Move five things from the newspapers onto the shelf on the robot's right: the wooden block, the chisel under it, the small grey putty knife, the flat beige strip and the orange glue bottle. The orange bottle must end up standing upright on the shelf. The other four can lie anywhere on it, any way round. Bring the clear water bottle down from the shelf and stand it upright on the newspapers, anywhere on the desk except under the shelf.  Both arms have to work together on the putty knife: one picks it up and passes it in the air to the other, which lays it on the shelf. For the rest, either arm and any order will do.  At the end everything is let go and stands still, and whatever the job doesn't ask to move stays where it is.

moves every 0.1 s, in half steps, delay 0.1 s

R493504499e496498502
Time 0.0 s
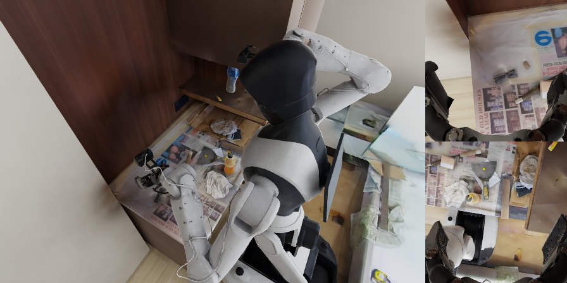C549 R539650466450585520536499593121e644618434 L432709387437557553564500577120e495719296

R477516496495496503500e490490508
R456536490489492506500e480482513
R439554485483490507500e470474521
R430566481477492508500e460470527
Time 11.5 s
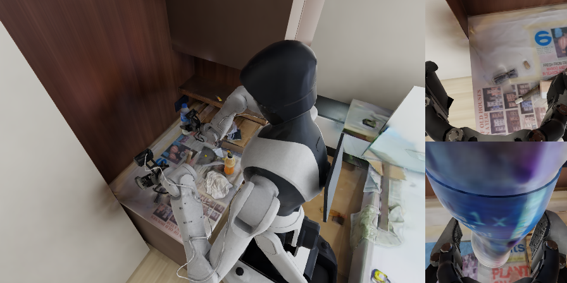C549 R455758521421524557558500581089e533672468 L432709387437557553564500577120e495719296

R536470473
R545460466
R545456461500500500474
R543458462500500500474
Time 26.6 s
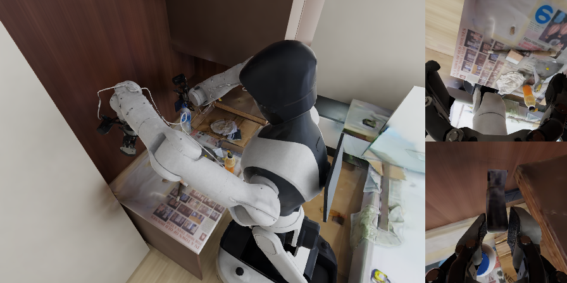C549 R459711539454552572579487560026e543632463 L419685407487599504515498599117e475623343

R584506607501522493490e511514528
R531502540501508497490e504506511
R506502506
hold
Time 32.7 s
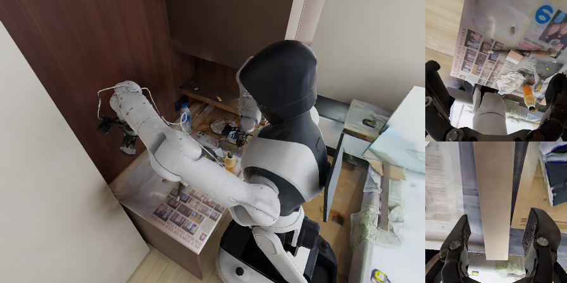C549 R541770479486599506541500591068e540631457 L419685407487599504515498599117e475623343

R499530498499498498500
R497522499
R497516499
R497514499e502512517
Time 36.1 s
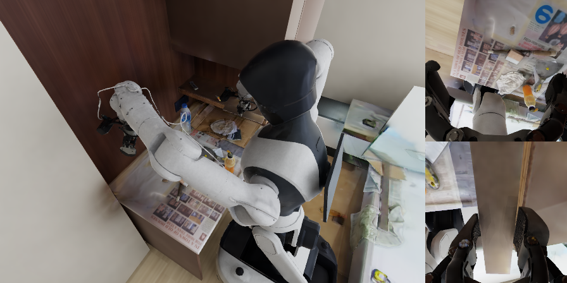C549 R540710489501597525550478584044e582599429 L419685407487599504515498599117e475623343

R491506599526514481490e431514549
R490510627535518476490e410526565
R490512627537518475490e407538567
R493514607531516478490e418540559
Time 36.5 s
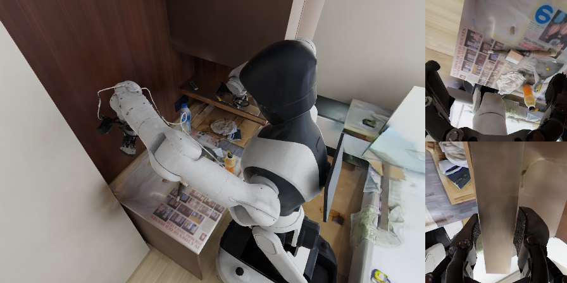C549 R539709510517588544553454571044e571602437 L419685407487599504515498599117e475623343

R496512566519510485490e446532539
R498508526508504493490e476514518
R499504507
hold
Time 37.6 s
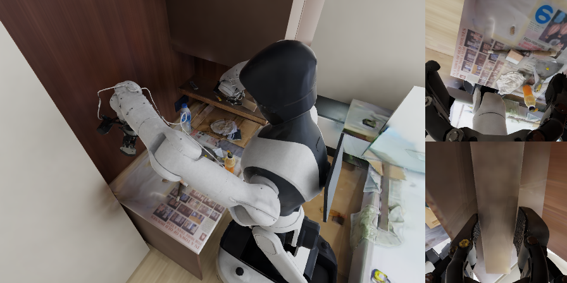C549 R538712522527580554553441561044e561608445 L419685407487599504515498599117e475623343

R504502503498500501514e510498515
R508496507498500501512e515496515
R504482498500500500517
R499470489500500500509
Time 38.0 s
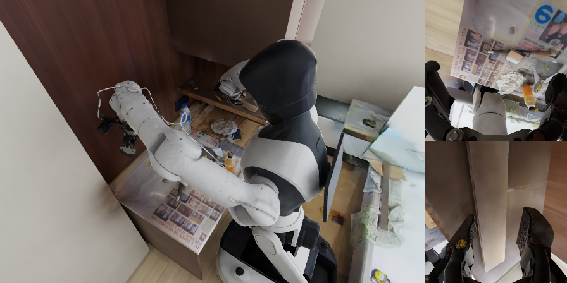C549 R539712522527580553553441561055e562608446 L419685407487599504515498599117e475623343

R489452472500500500540
R482438460500500500540
R483460473501498502532e524486478
R491484491501498502514e514494501
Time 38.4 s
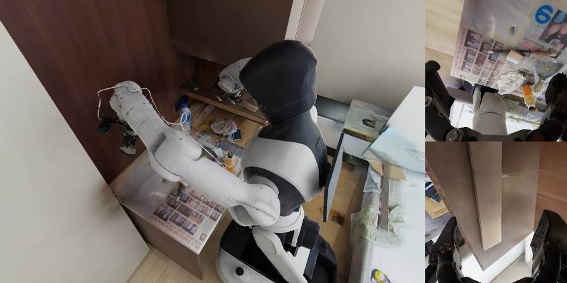C549 R537703517528580553553441561096e565605440 L419685407487599504515498599117e475623343

R501500497
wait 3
R495502498e498500501
R477510496500496504500e492504502
R456522495501490506500e482508505
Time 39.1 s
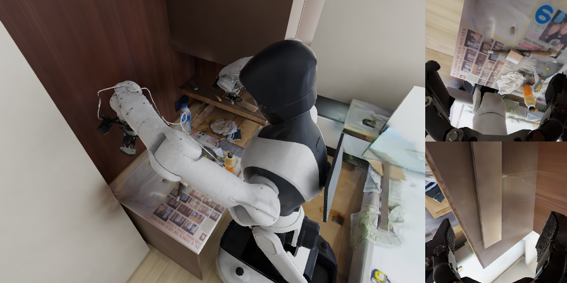C549 R536702517526580553553442561105e566605441 L419685407487599504515498599117e475623343

R437534489502486508500e472514507
R417546482502484512500e464520509
R400556473502482515500e456524511
R389566461501478518500e451530511
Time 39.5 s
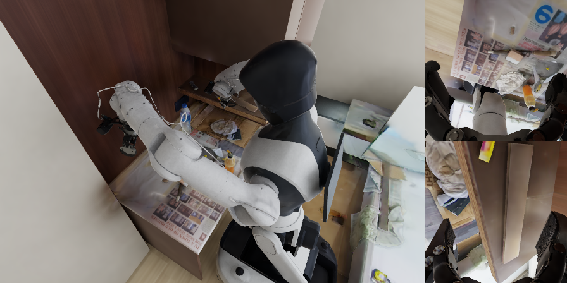C549 R524708515516581557552444565105e562607442 L419685407487599504515498599117e475623343

R381576447498476522500e447536511
R379582434496478523500e444542510
R379586421496478523500e441548512
R381590404496478525500e440554511
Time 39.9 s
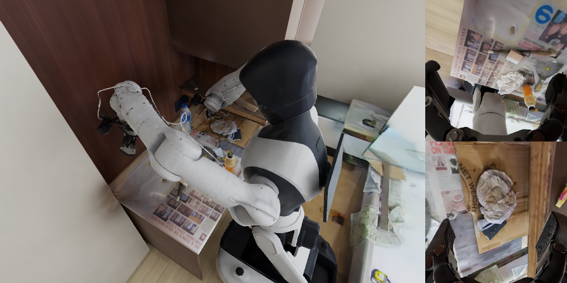C549 R496723504491581558550454573105e551615444 L419685407487599504515498599117e475623343

R391590389492482527500e443558509
R402588380489484526500e444562506
R412584373488486525500e446566505
R428580369488490525500e449570503
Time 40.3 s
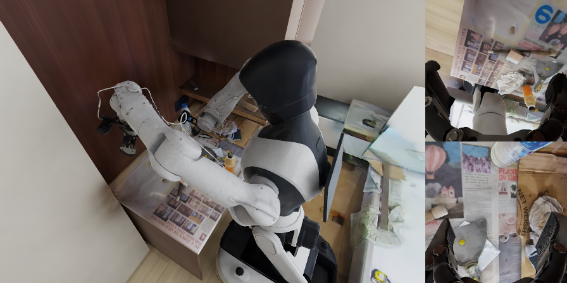C549 R474740483467579552549467581105e540626446 L419685407487599504515498599117e475623343

R443574367486494524500e454572500
R458568370487498521500e460572497
R468558376487502518500e463572495
R480552381486504517500e469570494
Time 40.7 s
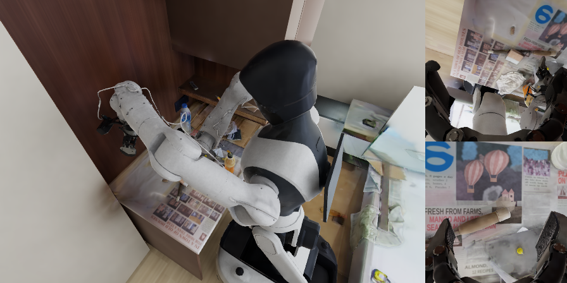C549 R462752458452575545551482584105e531640446 L419685407487599504515498599117e475623343

R489542389487504514500e474566494
R499536402490506510500e479562491
R503530414490508508500e484556491
R507526425492506507500e486550492
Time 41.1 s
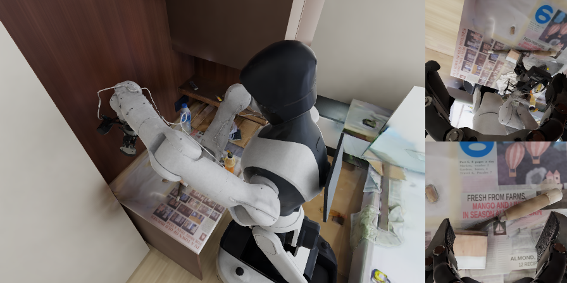C549 R460759438446573542556494583105e526652445 L419685407487599504515498599117e475623343

R509520438493506504500e491542491
R512518452494506501500e493534492
R507512464495504503500e494524494
R506508478e498516496
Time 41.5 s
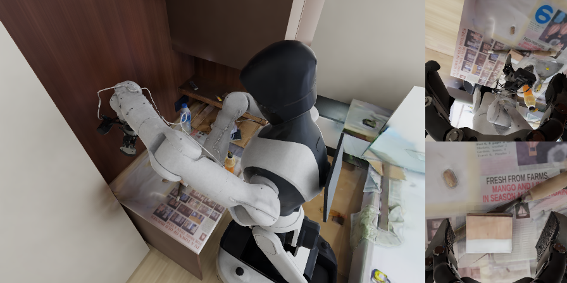C549 R461763427445572542560499580105e524659443 L419685407487599504515498599117e475623343

R503504489e499508498
R500502496
hold
hold
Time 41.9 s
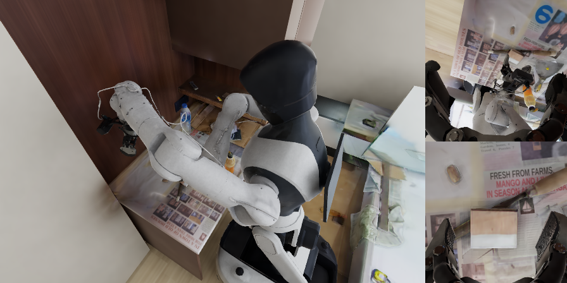C549 R462763426445572541560500580105e524661443 L419685407487599504515498599117e475623343

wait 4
R502512499
R502524499
R502532499
R502532499
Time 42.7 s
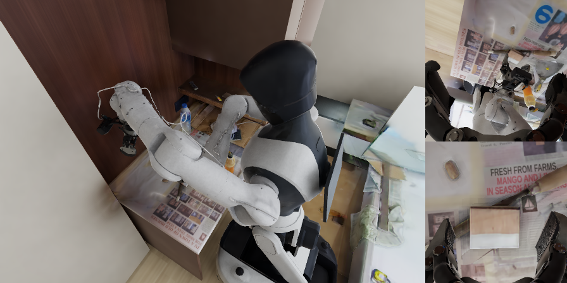C549 R462766425445573541560500580105e524663442 L419685407487599504515498599117e475623343

R502530499
R500524500
R501518502
R501512502
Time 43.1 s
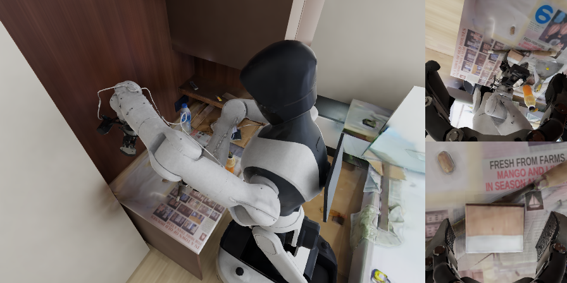C549 R462772425445573541560500580105e523668441 L419685407487599504515498599117e475623343

R499510503
R498504501500500500460
R498502501500500500460
R498500501500500500464
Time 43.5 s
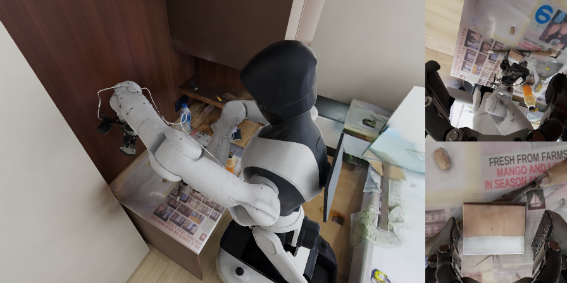C549 R462773425445573541560500580094e523669441 L419685407487599504515498599117e475623343

R499500503500500500482
R499500503500500500482
R499500503500500500482
R501486506
R502474512
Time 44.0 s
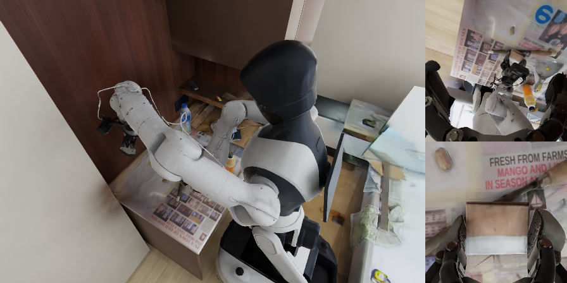C549 R462773425446573541560500580077e523668441 L419685407487599504515498599117e475623343

R505454529501506502490
R507440546501512502490
R510426568501518502490
R513420582501522502490
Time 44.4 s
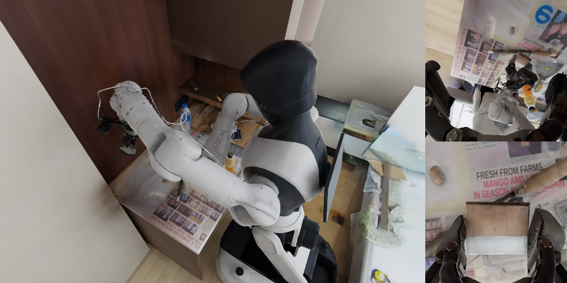C549 R464764432448573544565500576077e525661446 L419685407487599504515498599117e475623343

R515418590501522502490
R516420592501522502490
R516422592501524502490
R516424592501524502490
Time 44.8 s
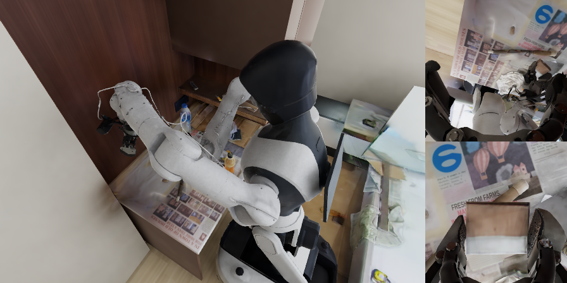C549 R468751447455573551575499566077e530649455 L419685407487599504515498599117e475623343

R515424594501522502490
R518426595501524502490e546432521
R519428597501524502490e544432510
R516424599502524504490
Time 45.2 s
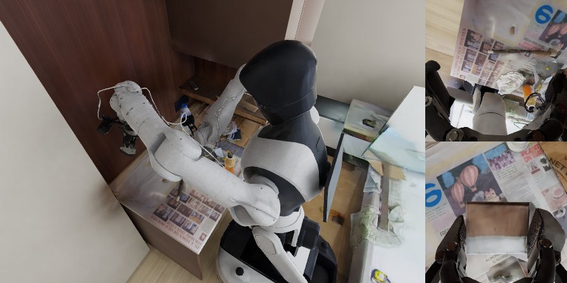C549 R473736467466574559586499550077e539637463 L419685407487599504515498599117e475623343

R519426601501524502490
R518430600501524502490
R518430600501524502490e539454497
R520430599501524502490e534454488
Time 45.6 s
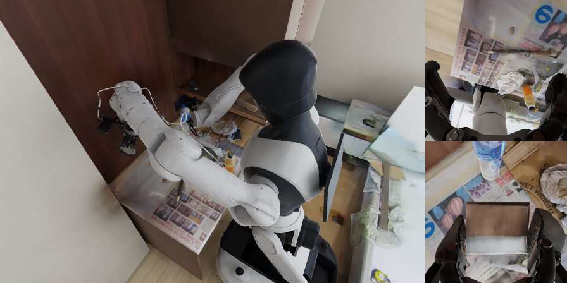C549 R478722486477574563594499535077e548628467 L419685407487599504515498599117e475623343

R519422604504526503490
R519426604504526503490
R518438591502524504490e517478489
R517446580501524502490e505480477
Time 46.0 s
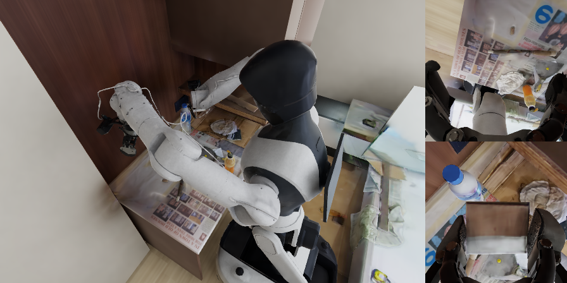C549 R482709505488574567598499519077e554622467 L419685407487599504515498599117e475623343

R506460549503514501490
R499482519504506503490
hold
hold
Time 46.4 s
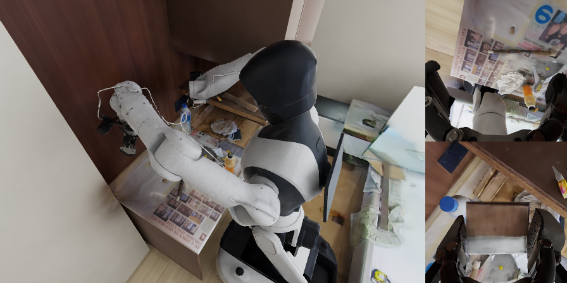C549 R484704513494573568599500510077e554620464 L419685407487599504515498599117e475623343

hold
hold
R502504512498502501490e499502503
R507516542497508499490e490512508
R514530584496516500490e479526512
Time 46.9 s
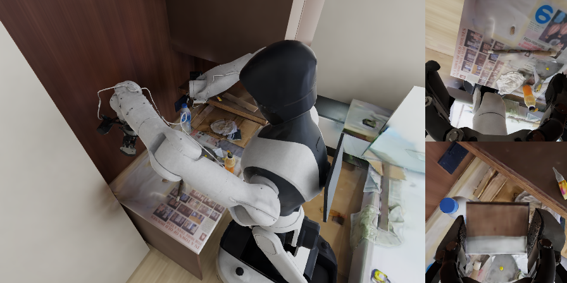C549 R484704515494573568600500509077e553621464 L419685407487599504515498599117e475623343

R523540615496522502490e471538514
R531536631500522500490e468544516
R533526630504518498490e467546514
R531514618505514497490e470544512
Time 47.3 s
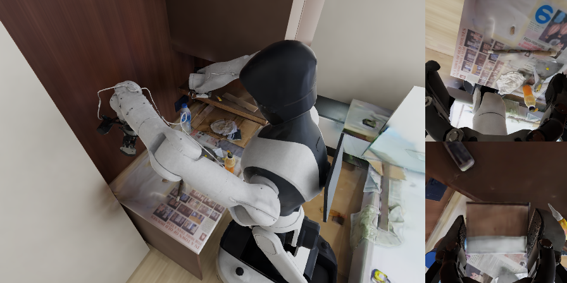C549 R488711537502575566600501496077e549627467 L419685407487599504515498599117e475623343

R523506592507510496490e477538508
R515502556505504497490e485524506
R505502522e494510501
R501500506
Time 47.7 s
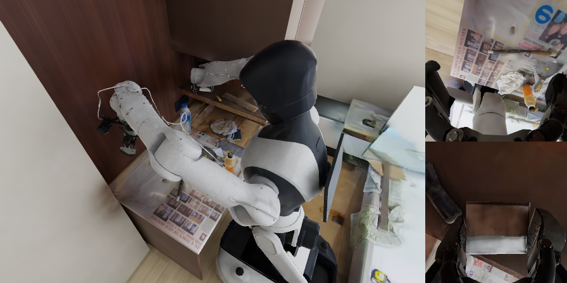C549 R492712552507573568599500490077e545634468 L419685407487599504515498599117e475623343

hold
hold
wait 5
R499508498
R501514497
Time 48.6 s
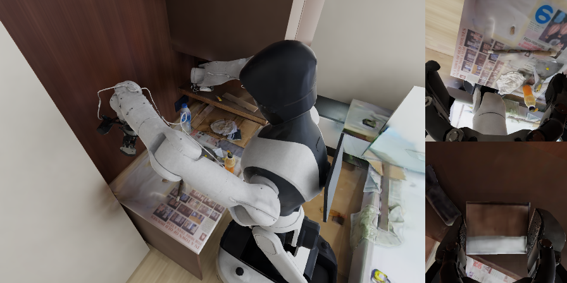C549 R492712553507573568600500490077e544634468 L419685407487599504515498599117e475623343

R501516497
R501512497e482504480
R502508499500500500522e484502479
R504498503502500499522
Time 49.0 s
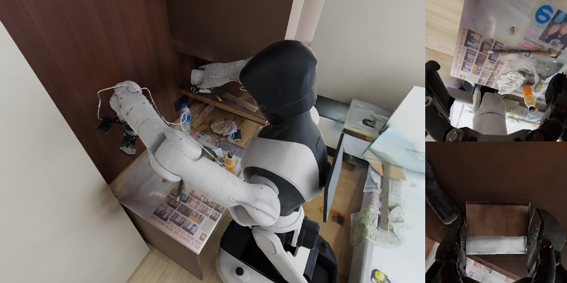C549 R492715552506573568600500490078e543635467 L419685407487599504515498599117e475623343

R504502500500502500517
hold
hold
hold
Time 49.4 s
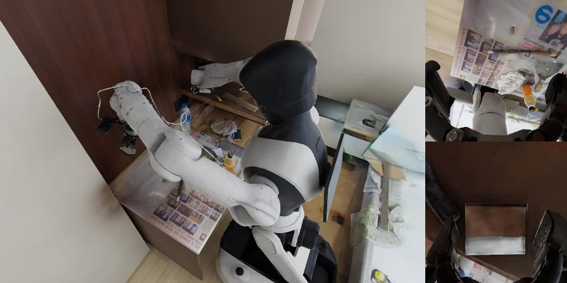C549 R492714553507573568599500490097e542635466 L419685407487599504515498599117e475623343

hold
R499492489
R498484480
R493468463
R492456448e496462443
R500444429501498502460e503446423
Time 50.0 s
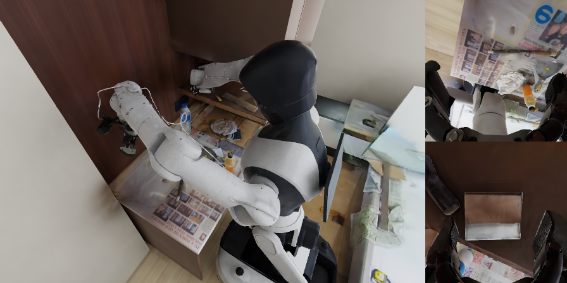C549 R492711547508573568599500489097e542631462 L419685407487599504515498599117e475623343

R515434423503498501460
R513456454502500499468
R503482485500500500487
hold
